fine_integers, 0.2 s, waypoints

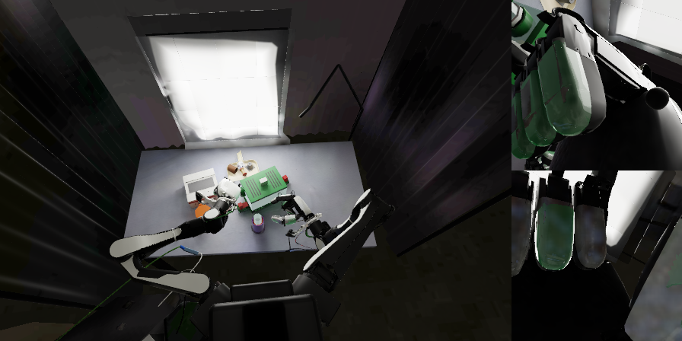R 301 -83 215, 6 89 45, -100 7 0, 52, tips 47 110 72, 48 33 75, 23 73 8, 36 71 -7, 49 71 -22. L 353 123 212, -1 -8 -100, 93 -38 2, 48, tips 26 -110 77, 27 -35 81, 18 -73 13, 35 -70 1, 50 -70 -13. Camera -133 8 1280, 51 -2 -86, -9 -100 -2
30082,-8320,21464,-8202,8778,13364,5214,4658,10979,7163,4791,3330,7527,2318,7273,842,3640,7143,-718,4906,7122,-2159,35296,12255,21241,25561,17200,-758,4812,2585,-10983,7739,2675,-3459,8106,1772,-7309,1257,3471,-7013,130,5046,-7041,-1321

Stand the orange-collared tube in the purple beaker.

done
